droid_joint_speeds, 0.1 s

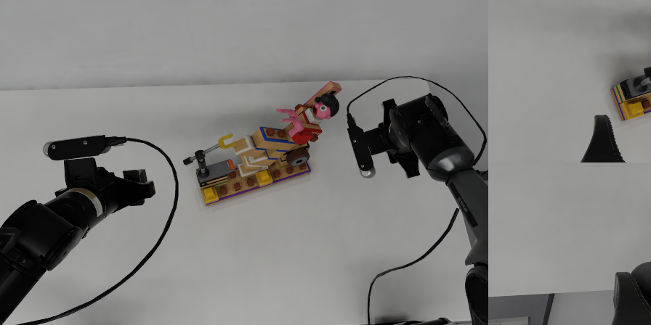R joints 6 91 -70 -19 59 -85, 354 -317 164, 29 -23 -93, 95 20 25, 26. L joints -32 61 -58 16 52 -42, 267 175 262, 63 -18 -76, -5 -98 19, 48. Camera 5 1 853, 43 -3 -90, -6 -100 1

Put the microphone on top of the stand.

[0.12, -0.19, -0.01, 0.22, 0.03, 0.24, 0.85, 0.38, -0.47, 0.29, -0.52, -0.16, 0.81, 0.49]
